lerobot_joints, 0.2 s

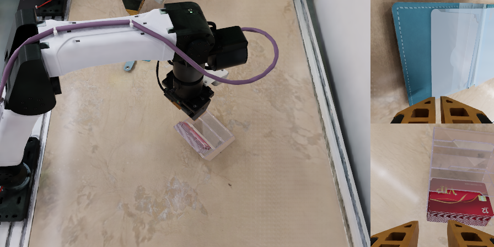R joints 16 124 115 -82 0 -29, 398 -191 127, -1 -1 -100, 71 -71 0, 23. L joints -11 98 56 -49 25 3, 255 185 39, -10 -41 -91, -22 -88 42, 0. Camera 382 -537 753, 2 44 -90, 100 -3 1
{"right_j1.pos": 16.1, "right_j2.pos": 123.9, "right_j3.pos": 115.2, "right_j4.pos": -82.2, "right_j5.pos": 0.0, "right_j6.pos": -29.5, "right_grip.pos": 25, "left_j1.pos": -10.6, "left_j2.pos": 98.2, "left_j3.pos": 55.5, "left_j4.pos": -48.7, "left_j5.pos": 25.1, "left_j6.pos": 2.6, "left_grip.pos": 0}

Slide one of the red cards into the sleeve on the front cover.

{"right_j1.pos": 15.8, "right_j2.pos": 123.2, "right_j3.pos": 107.9, "right_j4.pos": -74.7, "right_j5.pos": -0.2, "right_j6.pos": -27.7, "right_grip.pos": 26, "left_j1.pos": -10.6, "left_j2.pos": 98.2, "left_j3.pos": 55.5, "left_j4.pos": -48.7, "left_j5.pos": 25.1, "left_j6.pos": 2.6, "left_grip.pos": 0}
